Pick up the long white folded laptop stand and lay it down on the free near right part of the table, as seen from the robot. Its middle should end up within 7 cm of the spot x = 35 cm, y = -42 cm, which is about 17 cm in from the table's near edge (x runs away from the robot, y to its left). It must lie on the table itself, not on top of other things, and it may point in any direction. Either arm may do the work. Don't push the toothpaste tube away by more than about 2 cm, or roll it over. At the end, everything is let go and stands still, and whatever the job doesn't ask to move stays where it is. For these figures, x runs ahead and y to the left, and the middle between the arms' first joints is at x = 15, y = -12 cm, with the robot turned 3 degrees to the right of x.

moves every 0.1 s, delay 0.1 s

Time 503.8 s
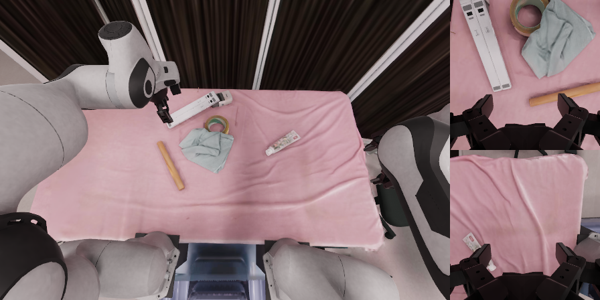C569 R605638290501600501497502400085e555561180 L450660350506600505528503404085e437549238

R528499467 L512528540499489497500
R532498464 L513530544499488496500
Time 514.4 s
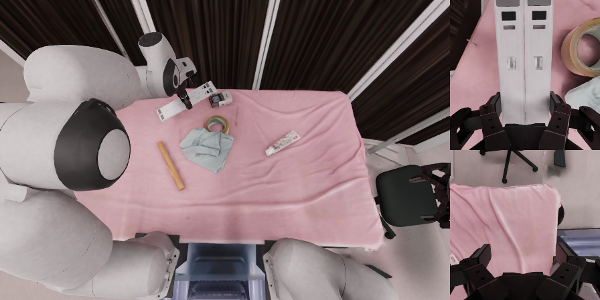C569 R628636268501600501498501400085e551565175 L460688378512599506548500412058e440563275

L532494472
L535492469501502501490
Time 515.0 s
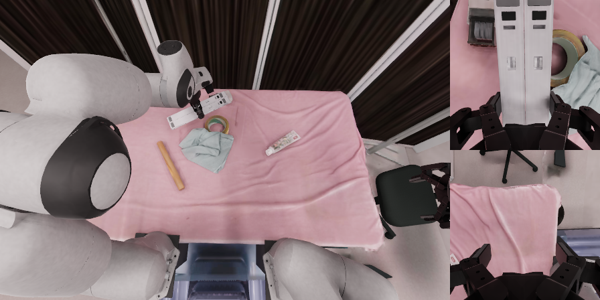C569 R628636268501600501498501400085e551565175 L475686365511599503542498409058e443559268

L528495475503501501490
L532495472503502501490
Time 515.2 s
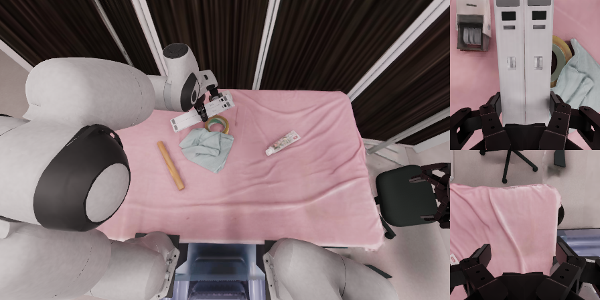C569 R628636268501600501498501400085e551565175 L478685361510599503541498409058e444558265

L528495477503501501490
L529495476503502501490
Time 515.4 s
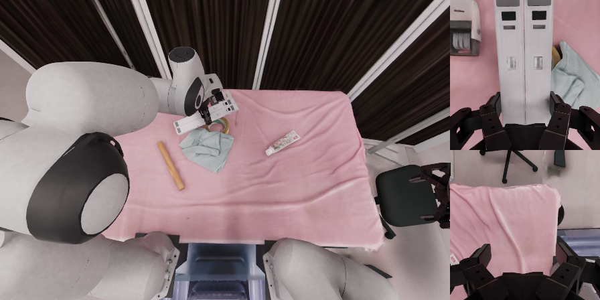C569 R628636268501600501498501400085e551565175 L483685357510599502539498408058e445557263

L530494475503502501490
L534495472502503501490
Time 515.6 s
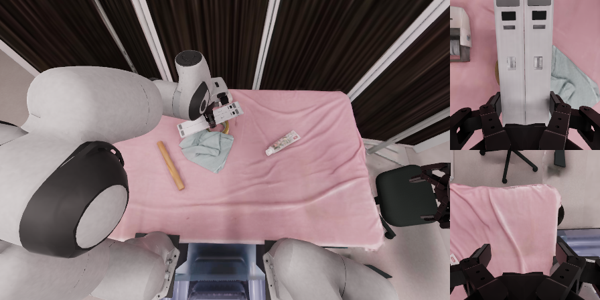C569 R628636268501600501498501400085e551565175 L487684353509600502537499407058e446556261

L528495478503502501490
L529495476503502501490
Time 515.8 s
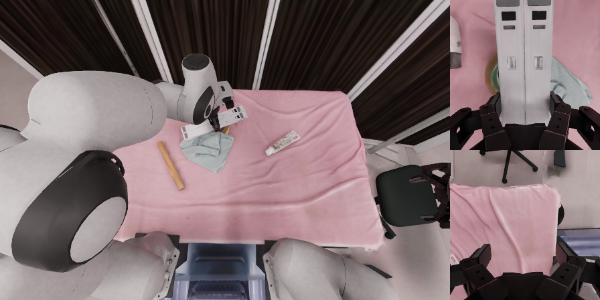C569 R628636268501600501498501400085e551565175 L491684349508600502534499406058e447555259

L530495475502503501490
L534496472502503501490
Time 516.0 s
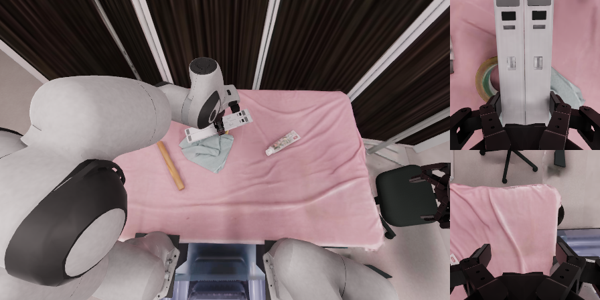C569 R628636268501600501498501400085e551565175 L495683345508600502532499405058e447555257

L528496477502502501490
L529496476502502501490
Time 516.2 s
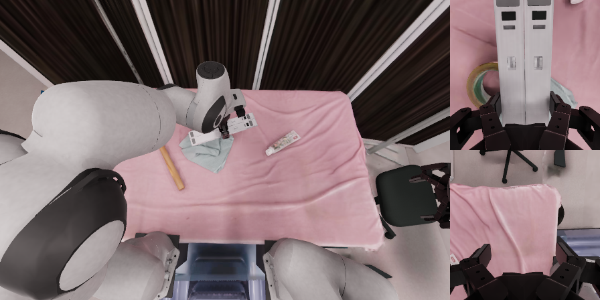C569 R628636268501600501498501400085e551565175 L500683341507600501529499404058e448554256

L530496474502503501490
L534496471502504501490
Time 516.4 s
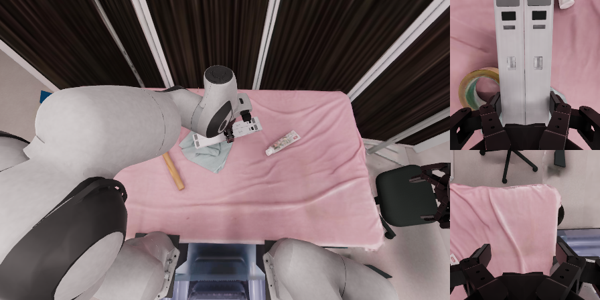C569 R628636268501600501498501400085e551565175 L504683337506600501527500404058e449554254

L528496476501503501490
L529497475501503501490
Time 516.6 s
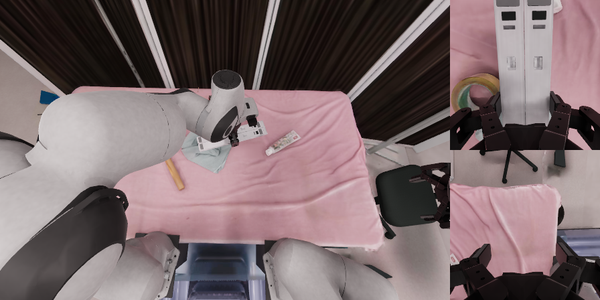C569 R628636268501600501498501400085e551565175 L509682333506600502524500403058e449553253

L530497474501503502490
L533497470501503502490
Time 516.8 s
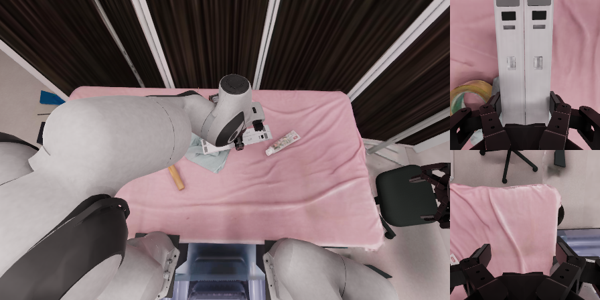C569 R628636268501600501498501400085e551565175 L513682330506600502522500402058e450553252

L527497475
L528497473500502501490
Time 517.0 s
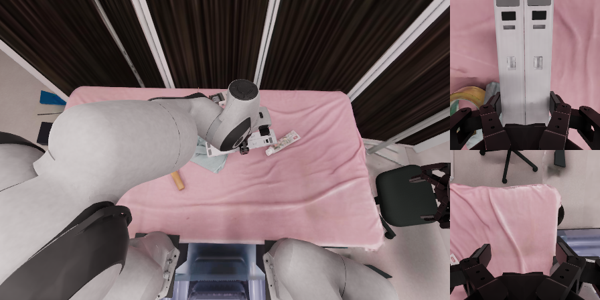C569 R628636268501600501498501400085e551565175 L518682325505600502519501402058e451553251

L529497472500503502490
L533497469500504502490
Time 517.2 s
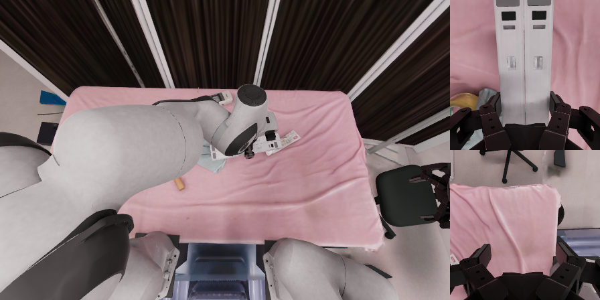C569 R628636268501600501498501400085e551565175 L522682321504600501517501401058e452553250

L528497475
L531497475500502502490
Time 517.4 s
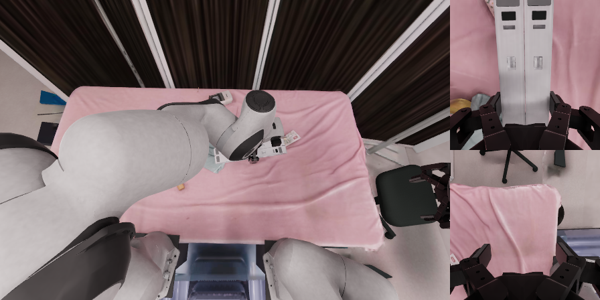C569 R628636268501600501498501400085e551565175 L526682317503600501514501401058e453553249

L532497475500502502490
L537497473500503502490
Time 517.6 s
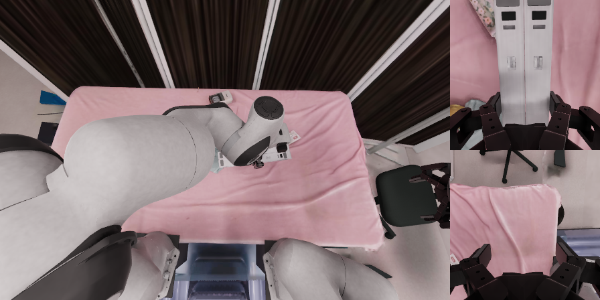C569 R628636268501600501498501400085e551565175 L529682313503600501512501401058e454553249

L533498479
L535500478500502501490
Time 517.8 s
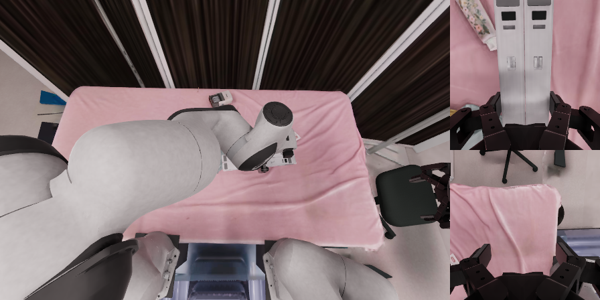C569 R628636268501600501498501400085e551565175 L533681308502600501509501400058e454553248

L537502477499502501490
L542504473499502501490
